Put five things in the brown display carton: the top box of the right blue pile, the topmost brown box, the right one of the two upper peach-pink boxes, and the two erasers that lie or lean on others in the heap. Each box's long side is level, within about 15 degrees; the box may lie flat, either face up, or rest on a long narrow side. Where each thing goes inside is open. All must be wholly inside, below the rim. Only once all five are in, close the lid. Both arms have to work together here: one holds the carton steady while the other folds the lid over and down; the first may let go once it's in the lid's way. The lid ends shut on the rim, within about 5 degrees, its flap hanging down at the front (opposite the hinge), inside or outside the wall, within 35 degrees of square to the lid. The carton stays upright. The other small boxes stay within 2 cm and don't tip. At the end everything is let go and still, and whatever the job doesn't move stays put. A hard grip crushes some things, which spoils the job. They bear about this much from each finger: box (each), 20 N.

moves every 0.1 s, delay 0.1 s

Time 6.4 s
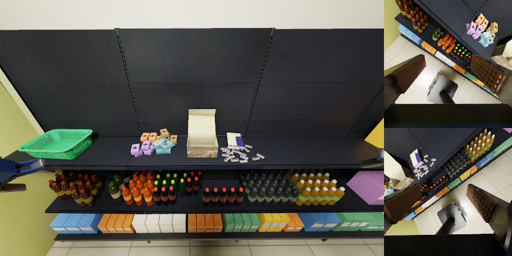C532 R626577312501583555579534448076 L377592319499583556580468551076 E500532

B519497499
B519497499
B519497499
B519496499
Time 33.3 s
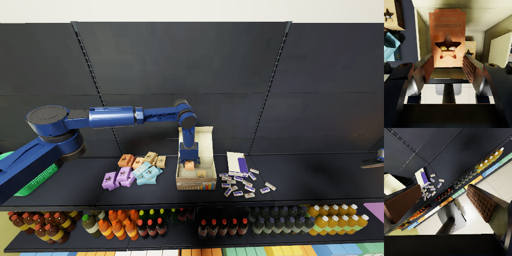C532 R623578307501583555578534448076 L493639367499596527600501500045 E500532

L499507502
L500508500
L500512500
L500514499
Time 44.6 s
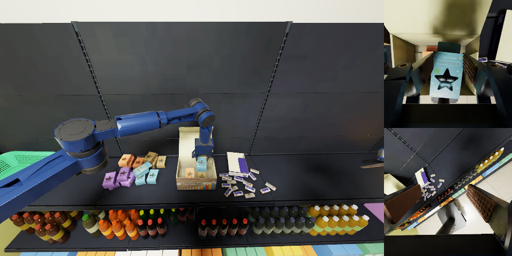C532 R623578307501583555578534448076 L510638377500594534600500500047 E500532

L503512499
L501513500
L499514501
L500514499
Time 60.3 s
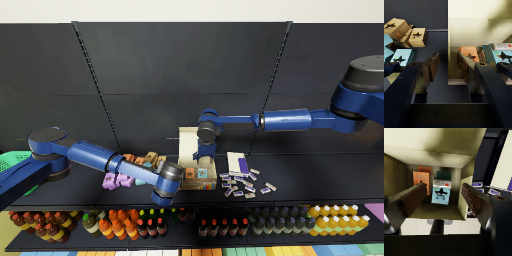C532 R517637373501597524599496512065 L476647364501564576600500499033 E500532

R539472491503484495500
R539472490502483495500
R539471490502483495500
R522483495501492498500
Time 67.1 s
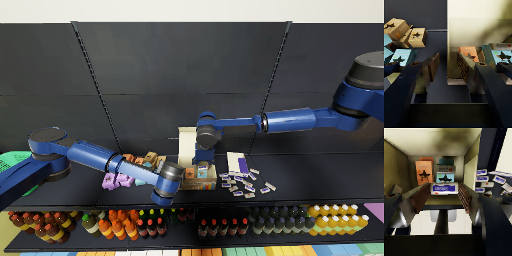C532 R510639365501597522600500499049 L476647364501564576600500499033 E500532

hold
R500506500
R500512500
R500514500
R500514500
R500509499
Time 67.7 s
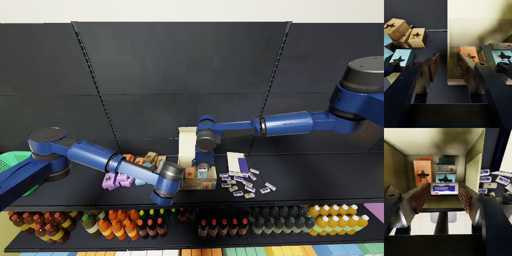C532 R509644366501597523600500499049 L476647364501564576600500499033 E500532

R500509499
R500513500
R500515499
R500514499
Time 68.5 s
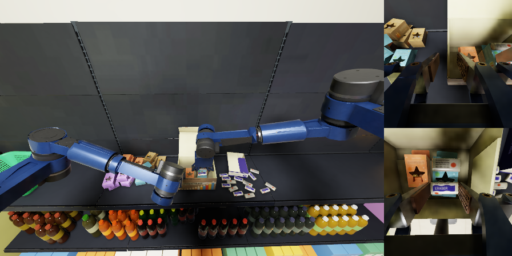C532 R509651365501597523600500499049 L476647364501564576600500499033 E500532

R500501499500500500513
R500500500500500500509
hold
hold
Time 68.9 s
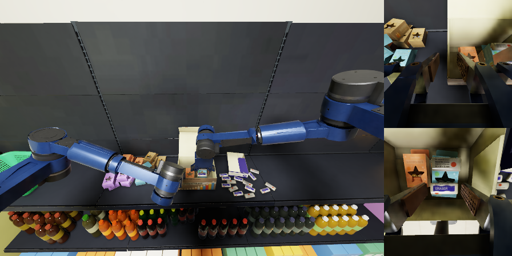C532 R509652365501597523600500499060 L476647364501564576600500499033 E500532

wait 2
R500480500
R500460500
R512461512502499508500
R524470521503498517500
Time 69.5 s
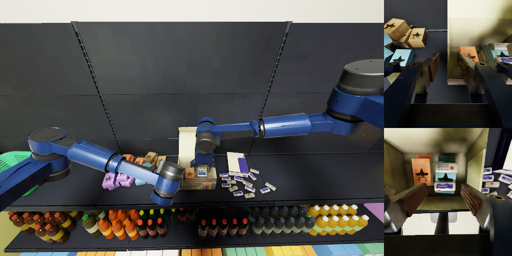C532 R509642366498597523600503499060 L476647364501564576600500499033 E500532

R533473526503500518500
R534474526502500518500
R533474525502499518500
R533474525503500518500
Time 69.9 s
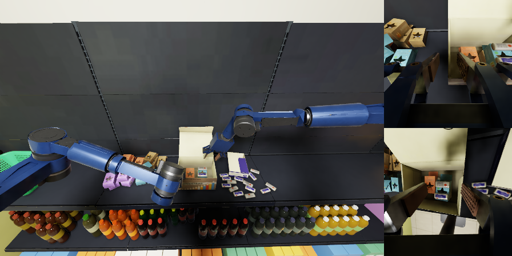C532 R523628377467591526594533504060 L476647364501564576600500499033 E500532

R533474525502500518500
R534474525502500518500
R533474525502501519500
R533475524502501519500
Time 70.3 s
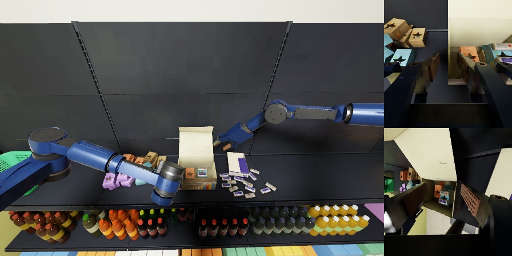C532 R533618385444578528583556508060 L476647364501564576600500499033 E500532

R520486515501501510500
R506497505
hold
hold
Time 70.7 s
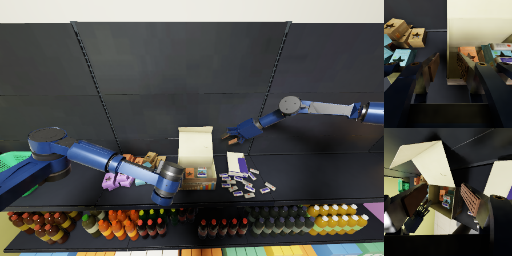C532 R541613391435570530575565508060 L476647364501564576600500499033 E500532

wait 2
R500501499499501501500
R500504499495504503500
R499507499490507504500
R498509498486510506500
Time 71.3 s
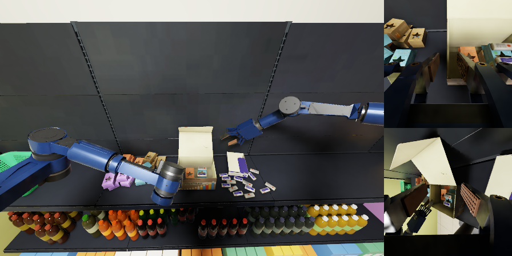C532 R540614390434570528573568501060 L476647364501564576600500499033 E500532

R496511497482513509500
R495514497478515510500
R494514497475518511500
R493514497472520513500
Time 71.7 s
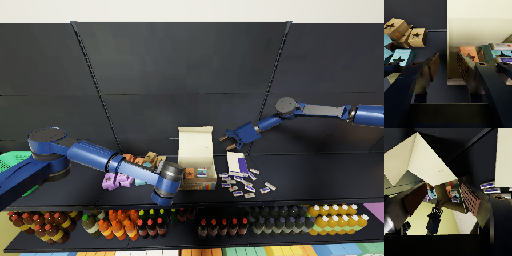C532 R538620389429567521556572458060 L476647364501564576600500499033 E500532

R492514498469521514500
R491513499467522515500
R490510501466523515500
R490508504464524516500
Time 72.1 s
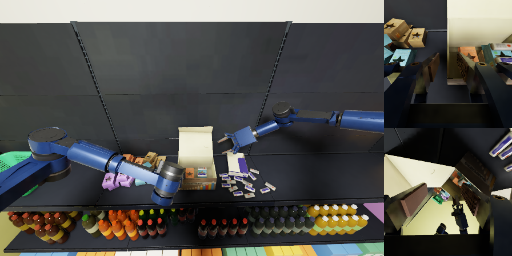C532 R534625389420559515518546413060 L476647364501564576600500499033 E500532

R489507506464523517500
R491505509463523517500
R492503512463522518500
R494501515464521518500
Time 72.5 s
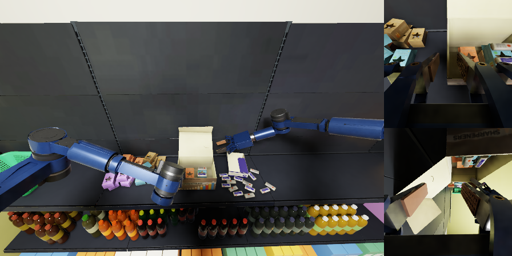C532 R530626393411543515478488403060 L476647364501564576600500499033 E500532

R496501517465520518500
R498500519467519518500
R500499520469517518500
R503498521471516518500
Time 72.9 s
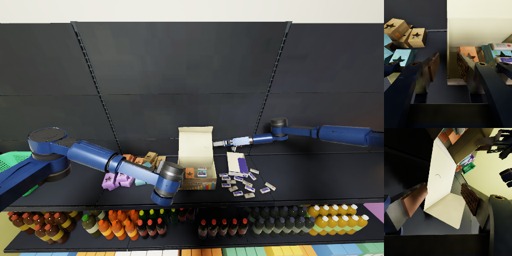C532 R529625401407527524464434434060 L476647364501564576600500499033 E500532

R505499521473514517500
R507499520477512516500
R507499518480511514500
R507500515483509512500
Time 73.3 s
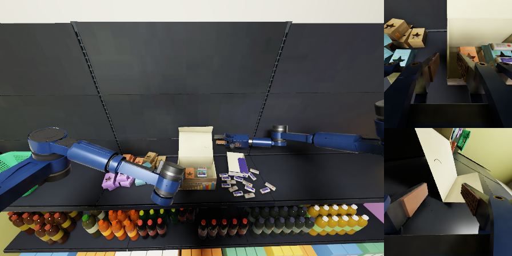C532 R532624410407515535475408471060 L476647364501564576600500499033 E500532

R507500513488507510500
R505500509492504507500
R503500505495502504500
R501500502
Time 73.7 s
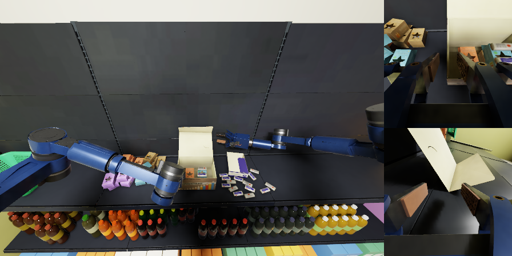C532 R534624414409509540484402485060 L476647364501564576600500499033 E500532

hold
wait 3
R494500500 L500500500500500500495
R488500500 L500500500500500500495
R486500500 L500500500500500500491
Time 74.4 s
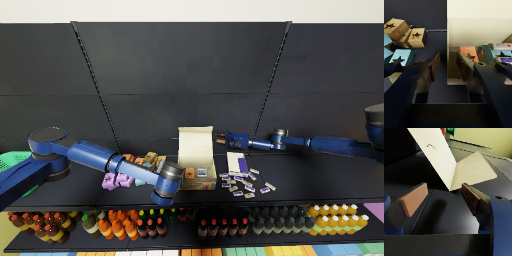C532 R532625414409510540484402486060 L476647364501564576600500499028 E500532

R486500500500500499500 L500500500500500500491
R486500500 L500500500500500500491
R486499500 L500500500500500500491
R485499500 L500500500500500500492
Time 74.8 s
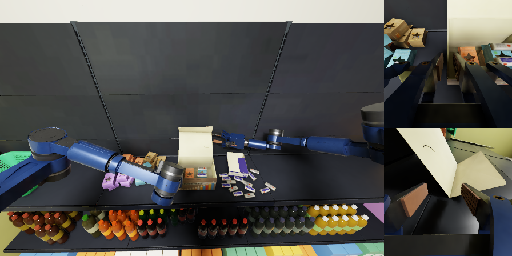C532 R527625415409510540483402487060 L476647364501564576600500499016 E500532

R485499500501500500500 L500500500500500500494
R492500500 L500500500500500500495
R497495495506498497500 L500500500500500500495
R498491492511497494500
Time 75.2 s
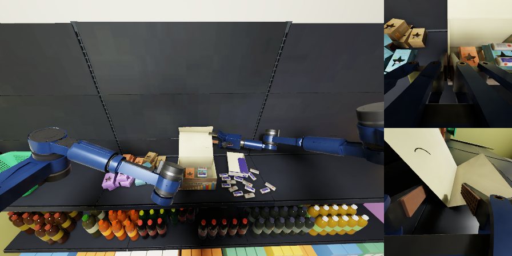C532 R522624413409510539481404482060 L476647364501564576600500499002 E500532

R499490494510497495500
R500490493509497496500
R500490492509497495500
R499489491510497495500 L500500500500500500506
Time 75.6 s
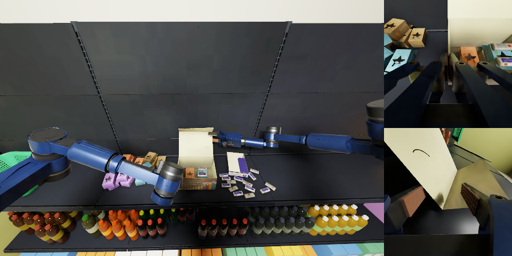C532 R521621411408511537476408468060 L476647364501564576600500499002 E500532

R499492495507498497500
R500495494506498497500
R499494489510496495500
R499493489510496495500
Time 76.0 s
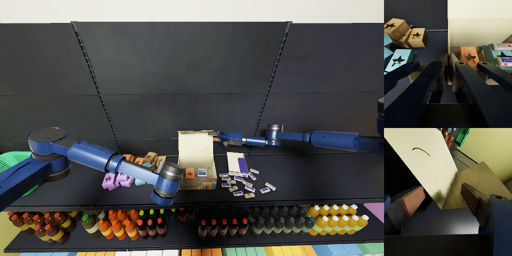C532 R521617406407513534471417453060 L476647364501564576600500499002 E500532

R500494490510496495500
R500495488511496495500
R499495489510496496500
R499496489510496496500
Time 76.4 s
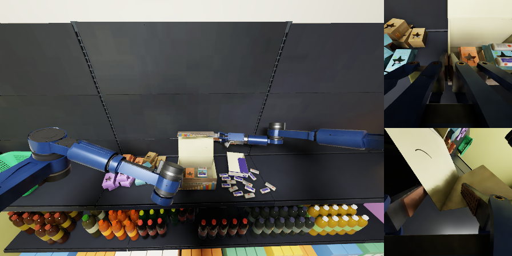C532 R521615402406515531469426440060 L476647364501564576600500499002 E500532

R500497487511496495500
R500497487510495495500
R500497488510495495500
R500498487511496496500
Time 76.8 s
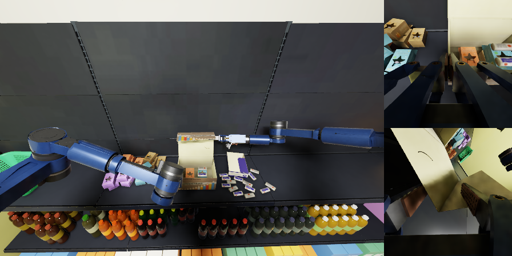C532 R520614396405517526469442425060 L476647364501564576600500499002 E500532

R500498487511496496500
R501499487510495496500
R501500487511495496500
R500500488510496496500
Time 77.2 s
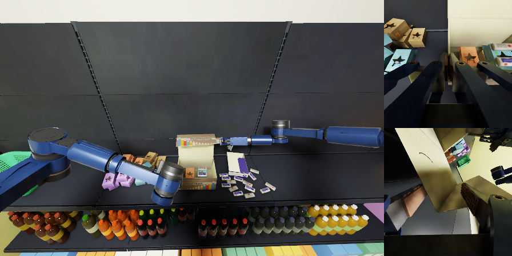C532 R520613391405519523471455415060 L476647364501564576600500499002 E500532

R500501487510495496500
R500502487511495496500
R500502487510496496500
R500501492506498498500
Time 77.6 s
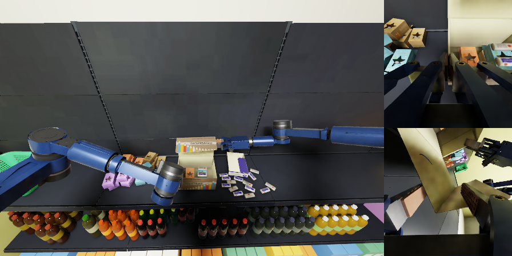C532 R520614384404522519476474407060 L476647364501564576600500499002 E500532

R501502492506497498500
R500504488509496496500
R500504488510496495500
R500502492506497497500
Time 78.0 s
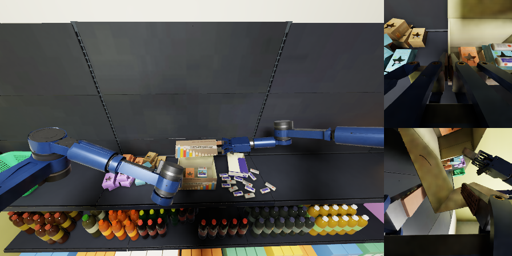C532 R520615381404524517479485403060 L476647364501564576600500499002 E500532

R500501497
R500501497502499499500
R500501498 L500500500500500500522
L500500500500500500522
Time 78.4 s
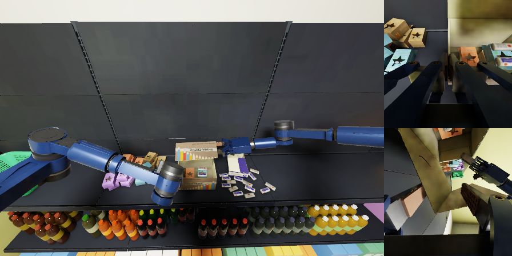C532 R520616379405526516481490402060 L476647364501564576600500499008 E500532

L500500500500500500516
hold
hold
hold
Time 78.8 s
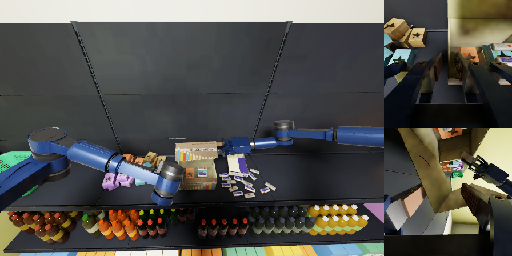C532 R520616379405526516481490402060 L476647364501564576600500499023 E500532

hold
R500501498502499500500 L500496495
R500502496504499499500 L500492491
R501502496504499498500 L500491490
R501502495504498498500 L500491490
R500502495504498499500 L501491490
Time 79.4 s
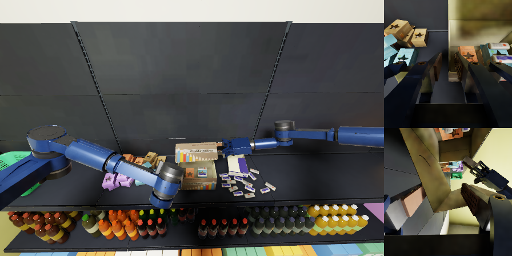C532 R520617377405527515483497401060 L476644360500565576600500499023 E500532

R500503495504498499500 L501490490
R500503495504498498500 L500490490
R500502496504498498500 L500491490
R500502496504498499496 L497492492
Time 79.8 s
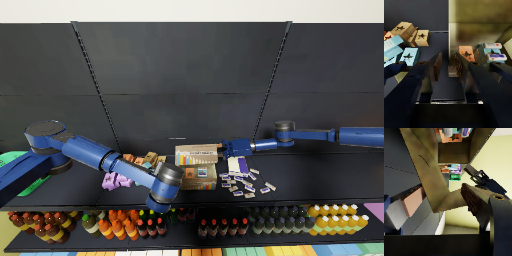C532 R520618375405528514486503401060 L475640357500564576600500499023 E500532

R501503496504498499500 L493491494
R501503496504498498500 L491491494
R500503496504498498500 L492491494
R500503496504498499500 L492491494
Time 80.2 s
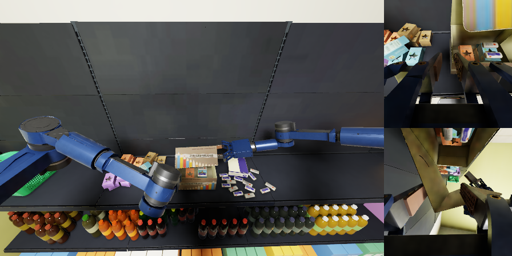C532 R520619373405529513490510401057 L473637353501565576600500499023 E500532

R500503495504498499500 L492491494
R500503496504498498500 L492491494
R501502497503499499500 L493493496
R501502498503499499495 L492493497
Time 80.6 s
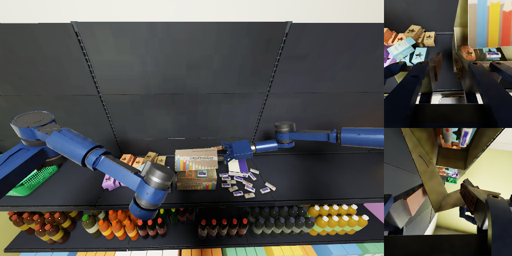C532 R520620371406530512493517402057 L469633350501565576600500499023 E500532

R501503498504498499495 L490492497
R500502498504498499494 L489492497
R501502498503498498500 L489492497
R501502498504498498500 L489492497
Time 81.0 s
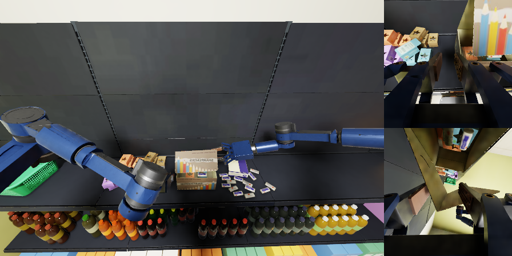C532 R521621371406532511496522403051 L465630349501565576600500499023 E500532

R500503498504498499500 L489492498
R501503498504498499500 L489492498
R501503498503498499500 L491493498
R501505496509495497495 L496496499
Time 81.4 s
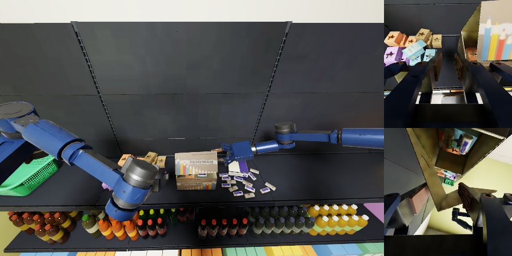C532 R521622370406533510499528404050 L461627347501565576600500499023 E500532

R501509494515492495495
R502509494515491495491
R501509495515491495491
R501509496515491494491
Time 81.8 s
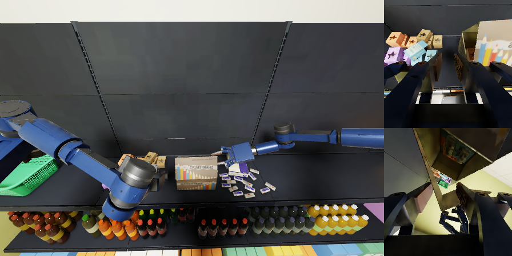C532 R522627367408539506515550415039 L460626347501565576600500499023 E500532

R501509495514491494493
R500509495515491494491
R500509495515491494493
R500510495514490495495
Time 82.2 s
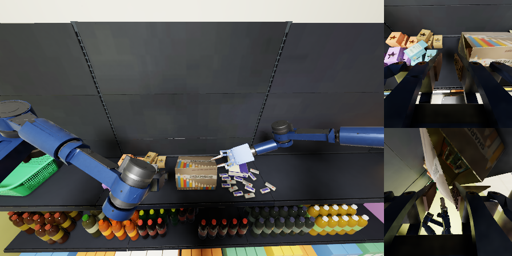C532 R523631365411546503532566432027 L460626347501565576600500499023 E500532

R500511494514490495500
R499507495508494497500
R500507496507494498500
R500511495511492497500
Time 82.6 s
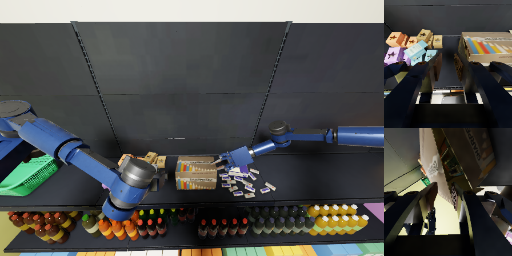C532 R523634363414550501542573446026 L460626347501565576600500499023 E500532

R500508496508494498500
R500507496507495498500
R500509496508494497500
R515495498504497498500 L494487498
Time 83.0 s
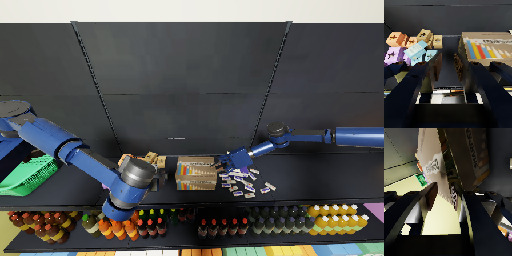C532 R523638362416554499551578464026 L460626347501565576600500499023 E500532

R530481500 L488475495
R536469502500500500531 L486470496500500500534
R535460503500500500531 L486470497500500500534
R520475504501501500521 L492482500501500500522
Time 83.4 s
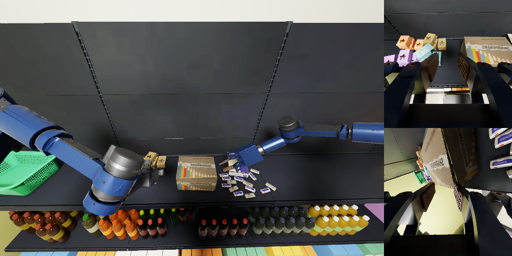C532 R535629361416555498552578464043 L455616345500565576600501499043 E500532

R505494503501501500505 L498494501501500499505
hold
hold
hold
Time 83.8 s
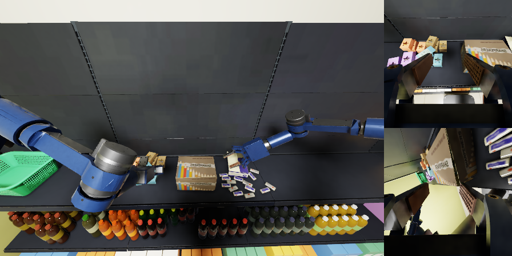C532 R538624362416555500551578465055 L453613345501565576600500499056 E500532

hold
hold
hold
hold
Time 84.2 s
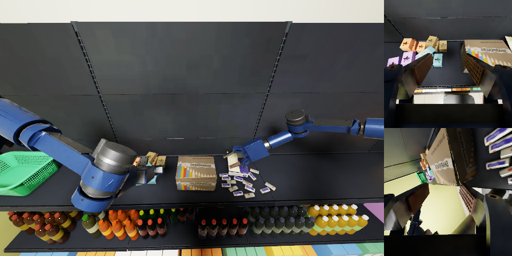C532 R538624362416555500551578465055 L453613345501565576600500499056 E500532

hold
hold
hold
hold
